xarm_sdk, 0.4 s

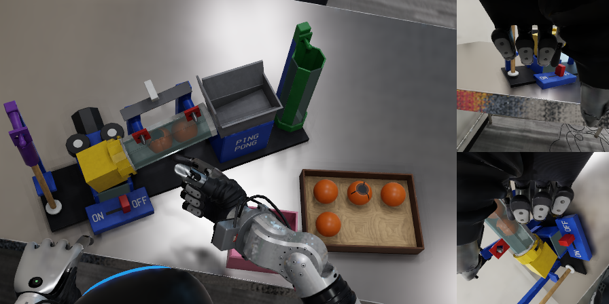R 326 -101 135, 68 61 41, -59 13 80, 67, tips 2 -60 140, 1 -152 136, 15 -88 86, 26 -93 78, 38 -100 70. L 246 60 62, -4 -41 -91, 96 -28 9, 70, tips -4 61 132, -4 155 130, 11 95 81, 26 99 78, 41 103 69. Camera 2 12 865, 40 -24 -89, -34 -94 9
right.set_servo_cartesian([325.8, -101.1, 134.6, 62.9, 26.4, 118.8])
right.set_gripper_position(643)
right.move_thumb(1.7, -60.4, 140.3)
right.move_index(0.9, -152.4, 135.7)
right.move_middle(14.9, -87.8, 85.7)
right.move_ring(26.2, -92.5, 77.9)
right.move_little(38.0, -99.9, 69.7)
left.set_servo_cartesian([245.6, 59.9, 62.2, 174.5, 24.0, 71.7])
left.set_gripper_position(651)
left.move_thumb(-3.7, 61.0, 131.7)
left.move_index(-3.7, 154.9, 129.9)
left.move_middle(11.1, 95.1, 81.2)
left.move_ring(26.1, 99.0, 77.5)
left.move_little(40.5, 102.7, 68.7)

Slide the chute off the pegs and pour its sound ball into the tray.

right.set_servo_cartesian([344.1, -99.8, 105.9, 63.8, 26.4, 119.4])
right.set_gripper_position(675)
right.move_thumb(1.8, -60.7, 140.3)
right.move_index(1.0, -152.2, 135.8)
left.set_servo_cartesian([247.7, 63.7, 60.9, 174.4, 23.5, 72.8])
left.set_gripper_position(642)
left.move_thumb(-3.8, 60.8, 131.6)
left.move_index(-3.8, 155.1, 129.9)
